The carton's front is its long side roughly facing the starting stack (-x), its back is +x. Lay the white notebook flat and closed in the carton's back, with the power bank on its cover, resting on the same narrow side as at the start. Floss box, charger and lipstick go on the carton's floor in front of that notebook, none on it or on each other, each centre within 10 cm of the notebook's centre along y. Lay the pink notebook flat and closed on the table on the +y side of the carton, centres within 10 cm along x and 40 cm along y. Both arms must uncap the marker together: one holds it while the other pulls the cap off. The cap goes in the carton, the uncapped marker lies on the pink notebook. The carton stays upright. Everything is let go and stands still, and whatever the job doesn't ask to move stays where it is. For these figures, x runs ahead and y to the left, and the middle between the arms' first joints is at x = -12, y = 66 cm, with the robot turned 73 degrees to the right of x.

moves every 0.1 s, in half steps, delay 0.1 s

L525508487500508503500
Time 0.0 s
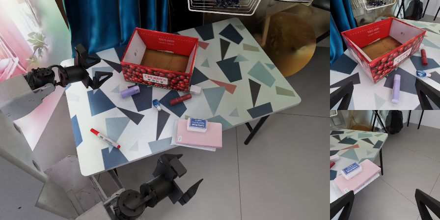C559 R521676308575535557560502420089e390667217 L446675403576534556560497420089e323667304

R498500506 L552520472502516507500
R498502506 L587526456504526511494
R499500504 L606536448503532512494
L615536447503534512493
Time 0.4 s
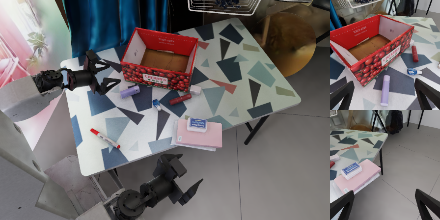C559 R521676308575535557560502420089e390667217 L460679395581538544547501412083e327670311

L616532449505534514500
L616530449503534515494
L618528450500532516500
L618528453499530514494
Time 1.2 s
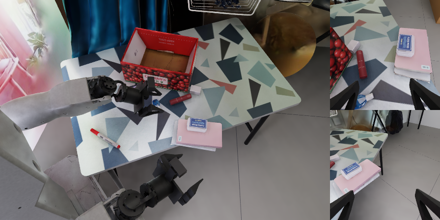C559 R521676308575535557560502420089e390667217 L503692371583555506504504400073e355676337

L615524453496528515500e617490555
L594516461496522512500e600488540
L573508471495516509500e579488529
L539502490499508504500
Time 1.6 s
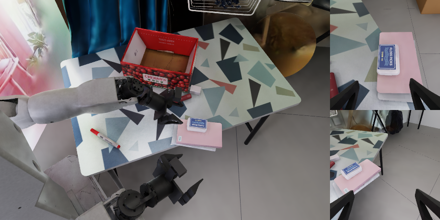C559 R521676308575535557560502420089e390667217 L521695363578561491489501401073e370675345

L514502498
L500506497
L498510496
L500508497
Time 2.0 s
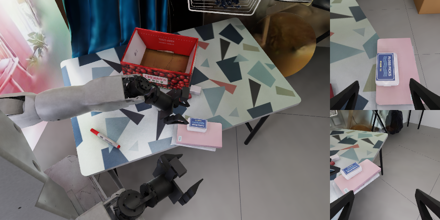C559 R521676308575535557560502420089e390667217 L523694363578561491488501401073e374674346

L500508497
L500504497
hold
hold
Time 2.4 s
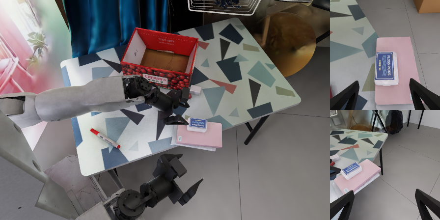C559 R521676308575535557560502420089e390667217 L523695363578562490487500401073e375674346

hold
L514518498501500506500
L528536494501500508500
L539548492501500511500
L547538491501500508500
L542528495501498506500
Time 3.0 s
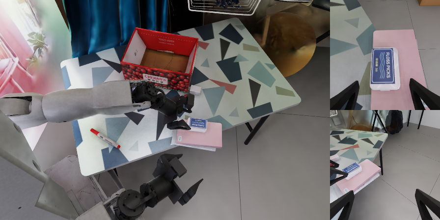C559 R521676308575535557560502420089e390667217 L527705361573568490487500401073e380673346

L534524499502498504500
L524518498
L520514498
L516506500
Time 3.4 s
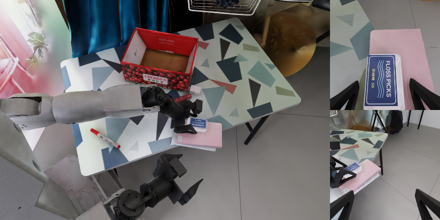C559 R521676308575535557560502420089e390667217 L532710361571570491488500401073e386671345

L513502500
L510498500500500500466
L507498501500500500466
L507498501500500500479
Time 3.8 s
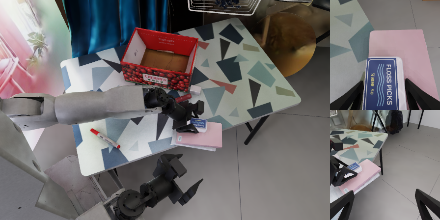C559 R521676308575535557560502420089e390667217 L533711361571570491488500401051e388671345

L504498501500500500488
L503496500500500500488
L503496500501500498488
L503496500
hold
L496478505
L493460509500502497490
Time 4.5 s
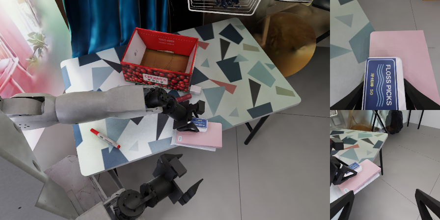C559 R521676308575535557560502420089e390667217 L533711361571570491488500401051e387671346

L484434533501506493490
L478420561501510488490
L469422598503510490490
L467424629505508494490
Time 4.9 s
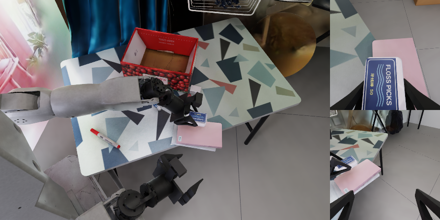C559 R521676308575535557560502420089e390667217 L530698366573566485480500402051e384670354

L469428638505506497490
L468428635506504499490
L469436631503504502490
L467442629502502504490
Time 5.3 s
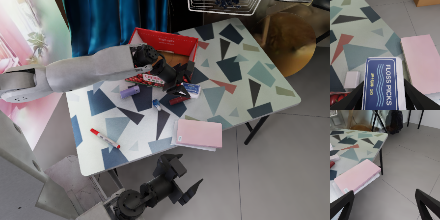C559 R521676308575535557560502420089e390667217 L524686390573566482475501403051e380664372

L466466641502500507490
L467488647504500508490
L471518632504500511490
L475532617504498511490
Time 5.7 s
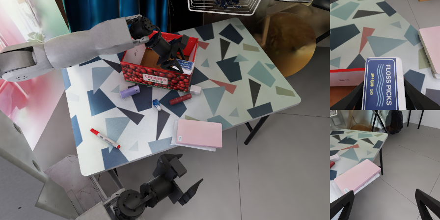C559 R521676308575535557560502420089e390667217 L518683415569571483474501403051e380657386

L484532586502498507490
L490530555502500504490
L495518526
L498504509
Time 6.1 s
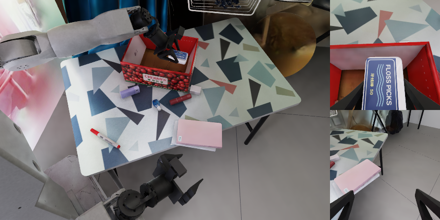C559 R521676308575535557560502420089e390667217 L515690428565574484476501403051e381653392

L502494504
L502492504
L500494503
hold
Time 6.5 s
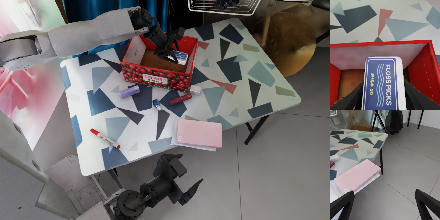C559 R521676308575535557560502420089e390667217 L515689428566574484475501403051e381653392

hold
L494524495493502502490
L486548492486504505490
L483570489482506506490
L481580488482506506490
L486576482482506506490
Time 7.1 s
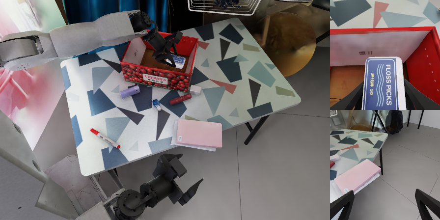C559 R521676308575535557560502420089e390667217 L512700427563574474471491405051e382653391

L492566481484504505490
L495552486488502503490
L500540487492502501490
L501530488494502501490
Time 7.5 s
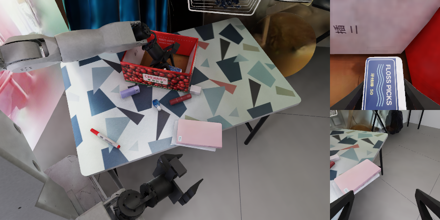C559 R521676308575535557560502420089e390667217 L510712425560573467470483406051e384653390

L503524490
L505516491497500500490
L503510492
L505506494497500500490
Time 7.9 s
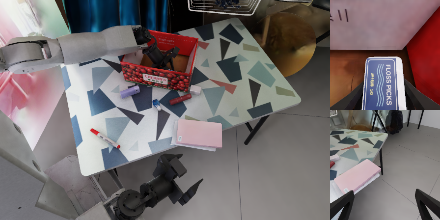C559 R521676308575535557560502420089e390667217 L510715424559573466469481407051e386654389

L504504495
L504502495497500500514
L504502495498500499511
L502502497498500499509
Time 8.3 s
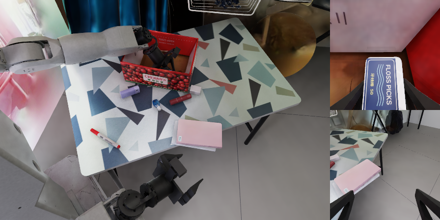C559 R521676308575535557560502420089e390667217 L510715424560572465469481407061e386654388

L501502496
L501504496
L501502496
hold
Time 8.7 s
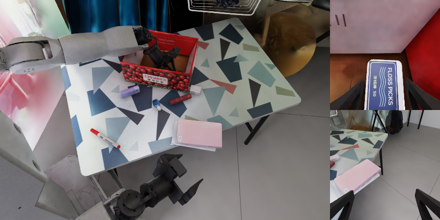C559 R521676308575535557560502420089e390667217 L511715423560572465468481407061e387654388

hold
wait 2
L502480504503500500500
L504460508504500498500
L517428514513502490500
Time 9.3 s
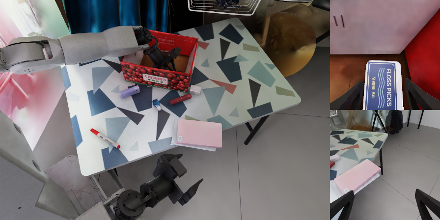C559 R521676308575535557560502420089e390667217 L511712422560572465468481407061e386653389

L526408518521502483500
L540388514525508471500
L549380505527514463500
L548398481523528454500
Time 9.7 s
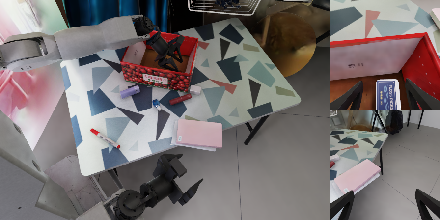C559 R521676308575535557560502420089e390667217 L519692423571564471461501408061e384653391

L542416462520540452500
L527444445519552459493
L516468441522558469493
L505490438529562482491
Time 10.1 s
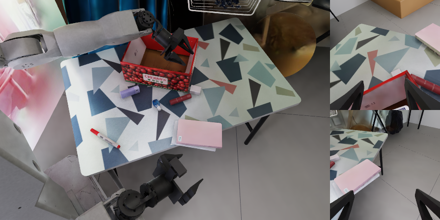C559 R521676308575535557560502420089e390667217 L525679413575547453437528428054e387650393

L500498444534560489500
L498500450539558495494
L496502454543556500500
L493508457548554504495
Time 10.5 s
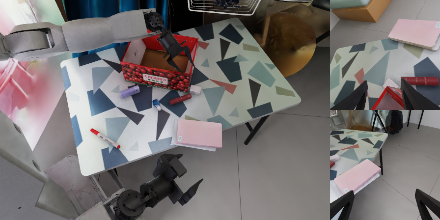C559 R521676308575535557560502420089e390667217 L523682401553560439415544469046e393645396

L492508461548552504500
L490512467548552504500
L490512467549552505500
L492514471552550505500
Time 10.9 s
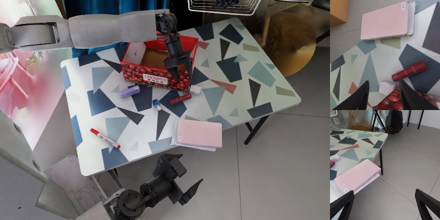C559 R521676308575535557560502420089e390667217 L520687394528581449410541516043e399640398

L494514472550550504500
L492516478549552505500
L492518484551552507500
L495520491551550507500
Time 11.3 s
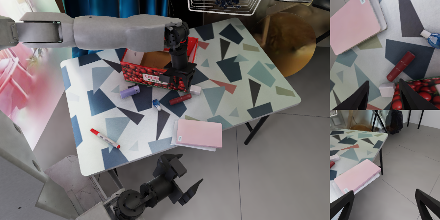C559 R521676308575535557560502420089e390667217 L517692390509596474423523559043e404636399

L495520494549550505500
L494522498549550505500e520466516
L493524502549550505500e518460522
L500512513540542504500
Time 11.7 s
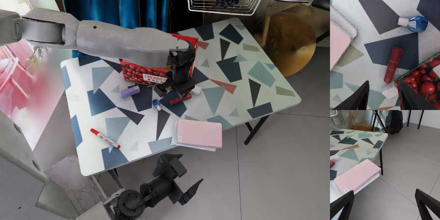C559 R521676308575535557560502420089e390667217 L514700387501600507450494586043e408633399

L506500522532532502500
L505496514517516501500e510474513
L502498504506506499500e507478513
L502496504
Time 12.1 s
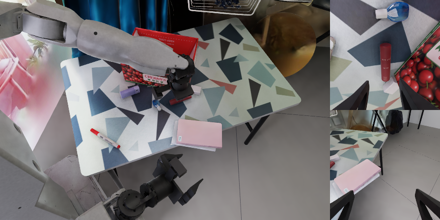C559 R521676308575535557560502420089e390667217 L514701388501598520463482591043e410629401

L505490509
L501496508
L499496507
L501498506
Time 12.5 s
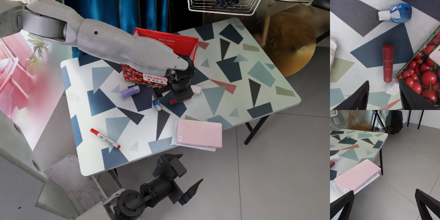C559 R521676308575535557560502420089e390667217 L515701389502598520462482591043e410628402

L500498503
hold
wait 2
L503522502502502497500
L506544505502502494500
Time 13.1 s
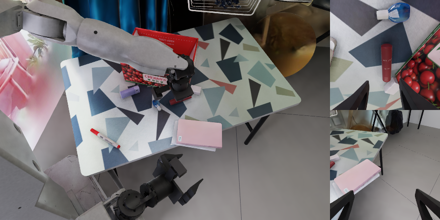C559 R521676308575535557560502420089e390667217 L516700390504598521462482591043e410628402

L503562505502502494500e506496499
L495574506501500496500e507492501
L498556509502502497500
L509530517504500495500
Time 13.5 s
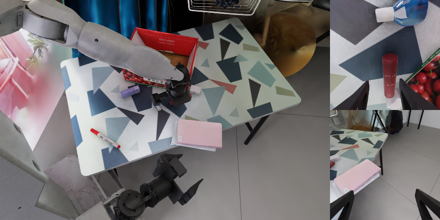C559 R521676308575535557560502420089e390667217 L515714392507597522463482591043e410628402

L509520512
L500522503e510490500
L500518497e509488502
L500510500
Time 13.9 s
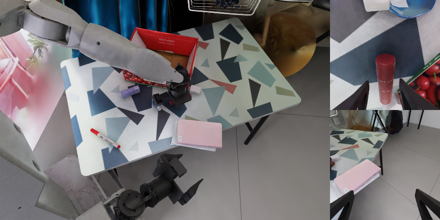C559 R521676308575535557560502420089e390667217 L515718394508597523463481591043e411627402

L507502501500500497466
L504504501501500498466
L501504498500502500479
L500504497500500500489
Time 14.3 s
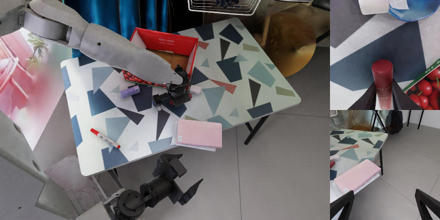C559 R521676308575535557560502420089e390667217 L516717394510597523462482591021e411627402

L500504497500500500489
L500504497500500500490
L498504496
hold
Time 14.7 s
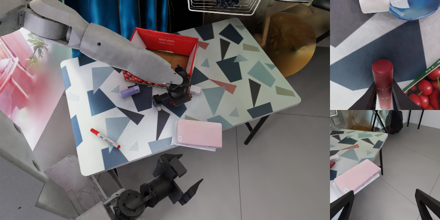C559 R521676308575535557560502420089e390667217 L516717394510597523462482591021e411627402

L502482491502496497490
L505462484503490492490
L506448467508474481490
L508444458509458469490
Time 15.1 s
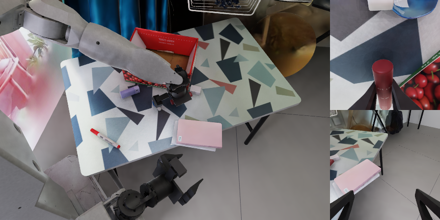C559 R521676308575535557560502420089e390667217 L518711393514595529452481586021e410628402

L496452456507448465490
L486466453503446464490
L477468464500444464490
L475466473497444462490
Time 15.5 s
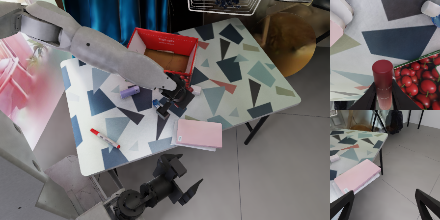C559 R521676308575535557560502420089e390667217 L518701385525588541420495560021e405632402

L471464488491444463490
L467466500487444465490
L461466518481442470490
L459464529478442470490
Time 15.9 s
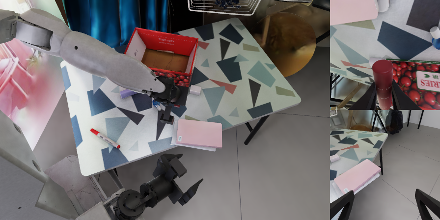C559 R521676308575535557560502420089e390667217 L513692384530584545405522522021e397637401

L460460548471442472490
L458460561467444477490
L457466578462444483490
L459470592458446485490
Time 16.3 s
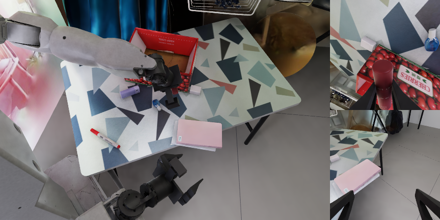C559 R521676308575535557560502420089e390667217 L508682395529589537411538477021e388640403

L460488600455448490490
L461504609453448491490e459526488
L464532604455454496490e472532478
L468552589458460498490
